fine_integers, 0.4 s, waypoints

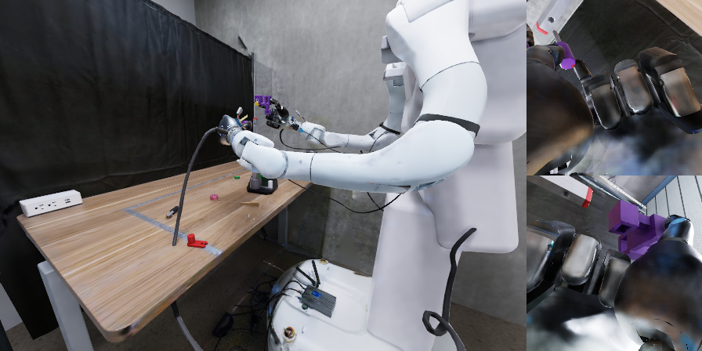R 476 50 381, 6 93 36, -100 5 4, 66, tips -31 -124 247, -30 -206 247, -5 -143 145, 21 -138 143, 37 -147 131. L 481 187 299, 17 -99 0, 99 17 0, 12, tips -39 155 227, -40 180 226, -20 155 132, 0 156 130, 15 166 116. Camera 20 779 294, 52 -82 -26, -84 -54 0
47649,5004,38100,-8794,9841,13444,6572,-3053,-12437,24677,-2977,-20645,24699,-512,-14256,14474,2060,-13751,14330,3665,-14742,13107,48108,18651,29914,10784,12888,-10848,1242,-3918,15545,22688,-3997,17963,22616,-1979,15469,13238,17,15575,13028,1473,16590,11579

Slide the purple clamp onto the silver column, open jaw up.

47091,7653,35362,-7717,9244,14123,2211,-3063,-12409,24677,-2973,-20638,24700,-505,-14239,14489,2054,-13760,14316,3663,-14747,13104,48093,18652,29925,10776,12889,-10850,0,-3926,15519,22702,-3991,17950,22610,-1979,15469,13238,19,15571,13034,1473,16590,11579
